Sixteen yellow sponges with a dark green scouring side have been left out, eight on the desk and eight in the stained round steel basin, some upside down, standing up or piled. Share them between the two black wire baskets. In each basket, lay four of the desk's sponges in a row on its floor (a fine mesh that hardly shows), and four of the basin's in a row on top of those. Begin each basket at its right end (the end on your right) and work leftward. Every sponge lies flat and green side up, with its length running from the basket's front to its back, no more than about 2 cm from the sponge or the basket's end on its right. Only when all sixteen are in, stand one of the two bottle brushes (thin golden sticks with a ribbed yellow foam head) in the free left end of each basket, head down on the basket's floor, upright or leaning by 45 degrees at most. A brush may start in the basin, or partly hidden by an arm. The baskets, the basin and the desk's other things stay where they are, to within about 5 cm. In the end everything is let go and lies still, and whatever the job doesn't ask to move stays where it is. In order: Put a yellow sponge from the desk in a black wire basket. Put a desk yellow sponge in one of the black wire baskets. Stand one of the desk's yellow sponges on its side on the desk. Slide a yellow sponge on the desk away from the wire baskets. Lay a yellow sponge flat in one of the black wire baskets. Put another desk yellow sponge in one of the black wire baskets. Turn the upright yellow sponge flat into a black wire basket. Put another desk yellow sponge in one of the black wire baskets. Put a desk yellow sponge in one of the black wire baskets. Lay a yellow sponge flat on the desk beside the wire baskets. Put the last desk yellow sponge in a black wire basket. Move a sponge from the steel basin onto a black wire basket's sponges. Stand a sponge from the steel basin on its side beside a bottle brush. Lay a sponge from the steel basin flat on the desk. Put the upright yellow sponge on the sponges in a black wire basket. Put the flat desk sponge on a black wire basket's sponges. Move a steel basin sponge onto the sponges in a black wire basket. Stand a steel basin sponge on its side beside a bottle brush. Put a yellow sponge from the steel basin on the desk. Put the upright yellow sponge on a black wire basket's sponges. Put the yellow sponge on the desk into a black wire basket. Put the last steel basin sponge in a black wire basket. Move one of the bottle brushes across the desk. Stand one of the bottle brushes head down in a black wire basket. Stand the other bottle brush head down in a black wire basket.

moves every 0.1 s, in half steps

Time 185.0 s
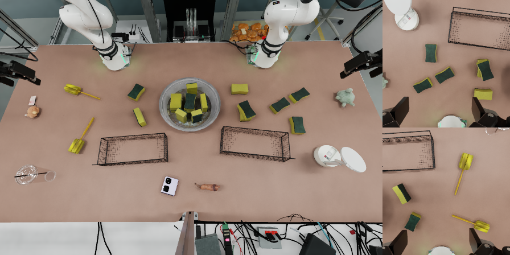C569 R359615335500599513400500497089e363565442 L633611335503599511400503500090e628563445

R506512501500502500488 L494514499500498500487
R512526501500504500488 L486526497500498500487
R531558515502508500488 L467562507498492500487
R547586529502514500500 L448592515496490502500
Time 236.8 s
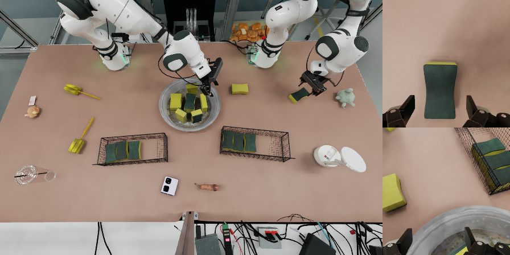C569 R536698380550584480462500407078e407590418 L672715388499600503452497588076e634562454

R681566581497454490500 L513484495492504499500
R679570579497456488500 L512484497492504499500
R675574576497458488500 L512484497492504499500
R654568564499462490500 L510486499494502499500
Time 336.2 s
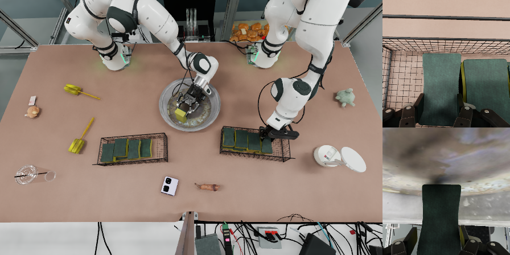C569 R483714351446535424582504443058e433614430 L602716310496595468401499511050e614577413

R509498489492494495460 L505500507496504500519
R509498489492494495460 L509500507496504500519
R509496491492494495460 L513500507496504500513
R505486494492494495460 L513490511
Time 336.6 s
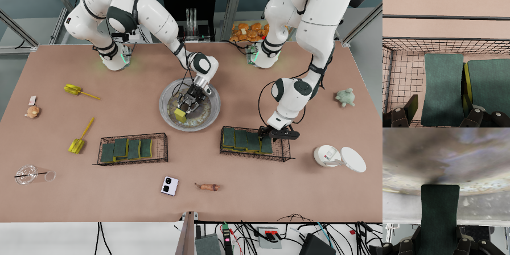C569 R483714351446535424582504443050e433613430 L603716310496595468401499511069e614577413

R500474496492494495490 L510480517
R492442495499502492490 L506452519
R485408490503510490490 L504426521
R468378481514532481490 L506398523
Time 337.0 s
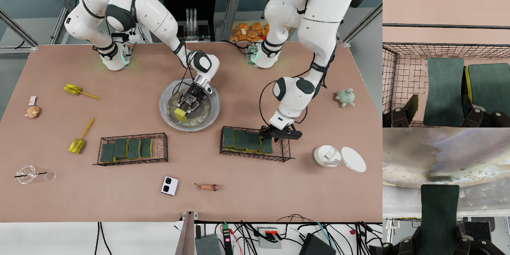C569 R483708349445536425581500441050e431611430 L604711309495594466401499511069e615576416

R448364475525550474490 L505382529
R437380463532568461490 L507386533
R434406455535580453490 L506400535
R435440451530586445490 L507430533
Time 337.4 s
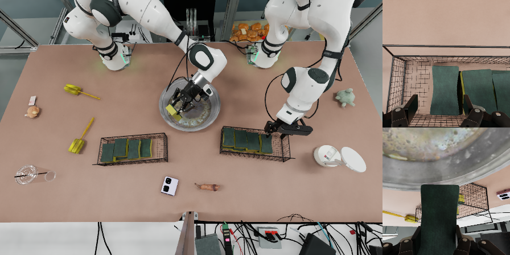C569 R474690344432557453555496417050e424603425 L603695309494594466401498512069e618570425

R439466449526588442490 L507454531
R445484450516590439490 L505478527
R450492455508592439490 L506492523
R454500455498594438490 L506498519
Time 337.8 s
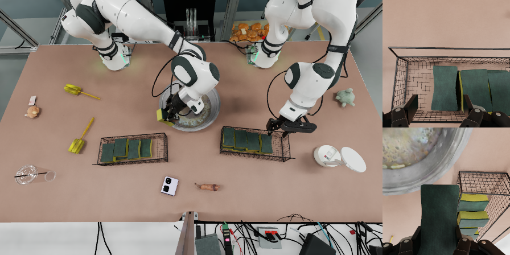C569 R463687335440580490510495401050e415602414 L603692309494594466401498512069e620568428

R458504456492594439490 L506498519
R461508450482594440490 L506498517
R459512448476594441490 L506498517
R452518455467594446490 L507498515
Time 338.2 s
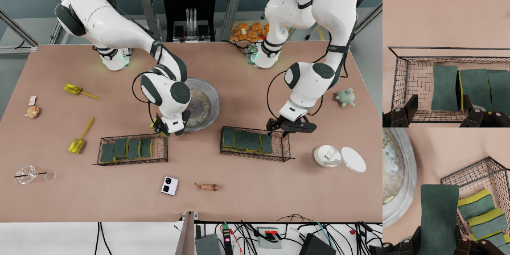C569 R458689323468594505461491408050e403598407 L603692309494594466401498512069e620568428

R443524464463594450490 L507498515
R435530471458594457490 L507498515
R426532476454594461490 L507498515
R424536480451594469490 L507498515
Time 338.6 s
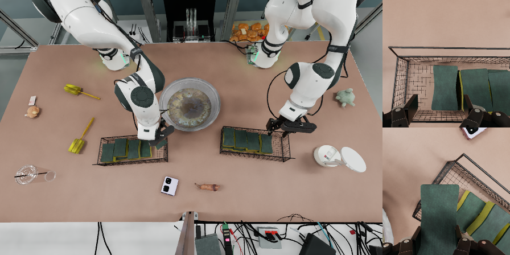C569 R450695312490599492422487439050e393589409 L604692310495594466401499512069e620568428

R424540480449592473490 L505498515
R431534489452582481490 L503496512
R437528491455570489490 L501494508
R455514503466552495490 L500494504
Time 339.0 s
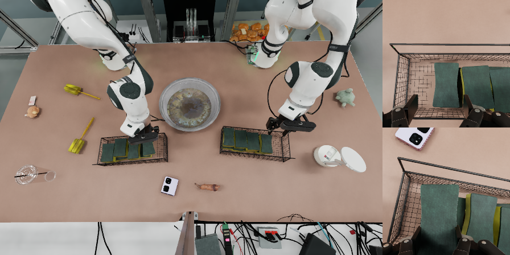C569 R440703306492596473403486479050e391584413 L604692311496594467401500513069e620568429

R469502509474536495490 L500496500
R481490510484520496490
R485484509490512497490
R487482509492506499490 L500502496
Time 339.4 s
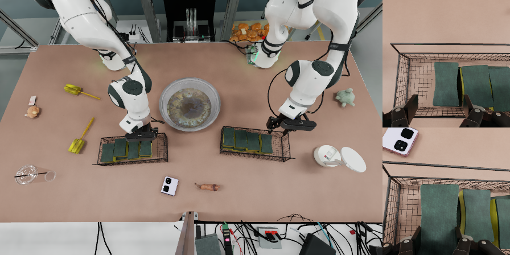C569 R438704306489594468401486491050e392583415 L604691312495594466401500513069e620567430

R489482509494504499490 L500502496
R491484509494502499490 L500502496
R493484511 L500502496
R493486511 L500502496
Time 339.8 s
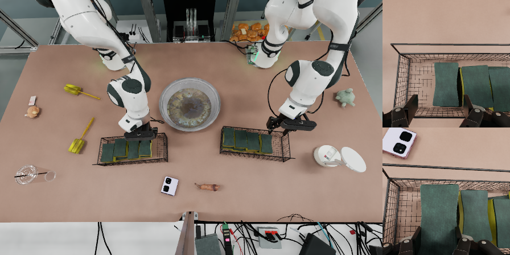C569 R438703307489593466401486493050e392583416 L604691311495594466401500513069e620567430

R495490510 L500502498
R495494506 L500504498
L500504498
R500502496 L500504498
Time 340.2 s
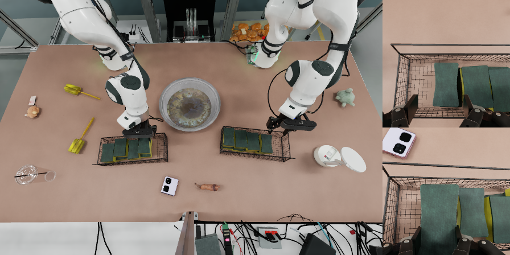C569 R437702308489593465401486493050e391581417 L604691311495594466401500513069e620567430

R501504494
R503504494
R503504494
R503504494
R503504494
R503504494
R503504494
R505518490500500496490
R505532486501500490490
R501554486502498482490
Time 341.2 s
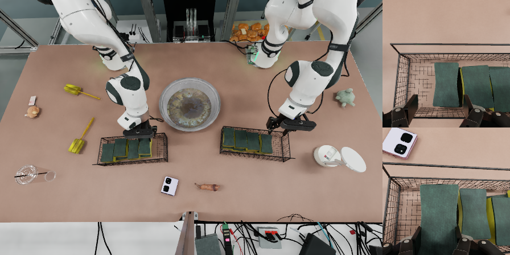C569 R437703307491593464401488493050e391582416 L604692311495594466401500513069e620568430

R495572489503500474490
R490574497504498476490
R488568503506498483490
R493546507505498490490
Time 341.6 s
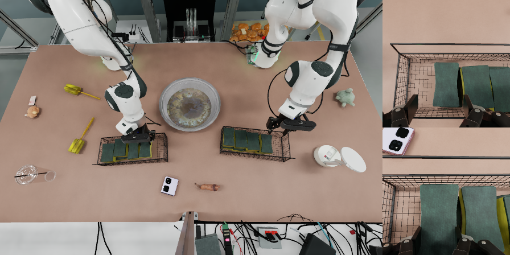C569 R435714305499593464400497493050e390585411 L604692311495594466401500513069e620568430

R501528510505498492490
R507512511505498494490
R505502513505498494490
R503500512504498496518
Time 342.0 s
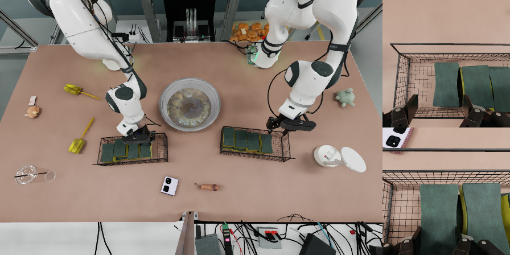C569 R435716305500593464400497493050e391587410 L604692311495594466401500513069e620568430

R501498512504498496518
R505498513504498496518
R511498515504498496513
R508488519
